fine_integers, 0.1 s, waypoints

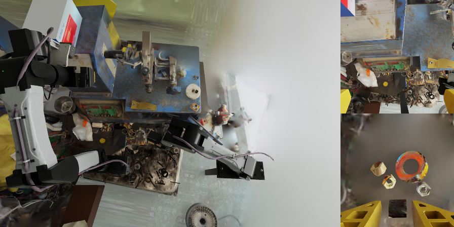R 179 29 17, 33 -3 -94, -2 -100 2, 29. L 272 347 573, 48 -3 -88, -2 -100 2, 94. Camera -39 12 1132, 32 1 -95, 4 -100 1
17871,2909,1725,30740,-300,5199,2854,27176,34692,57344,30213,-245,7651,9400

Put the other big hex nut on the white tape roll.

17862,2915,1726,30658,-195,5171,1246,27182,34704,57360,30214,-254,7665,9400
